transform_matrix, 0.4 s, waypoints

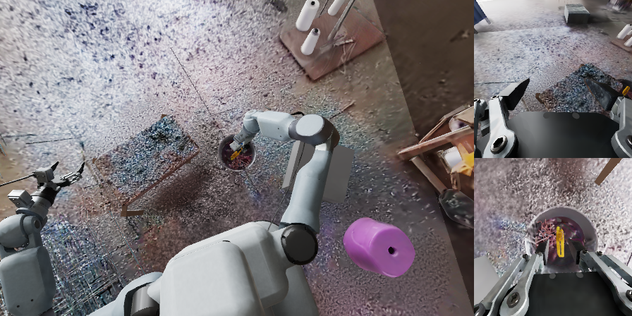R 436 -196 168, -14 32 -94, 92 40 0, 40. L 541 463 534, 76 -30 -57, -36 -93 1, 101. Camera 158 -92 1418, 19 -7 -98, -35 -94 0
right matrix: -0.372 0.918 -0.137 0.436 0.861 0.397 0.318 -0.196 0.346 0.000 -0.938 0.168; gripper: 0.040
left matrix: 0.534 -0.363 0.764 0.541 -0.201 -0.932 -0.303 0.463 0.822 0.009 -0.570 0.534; gripper: 0.101

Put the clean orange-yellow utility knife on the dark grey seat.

right matrix: -0.373 0.917 -0.138 0.439 0.862 0.398 0.313 -0.200 0.342 -0.002 -0.940 0.159; gripper: 0.039
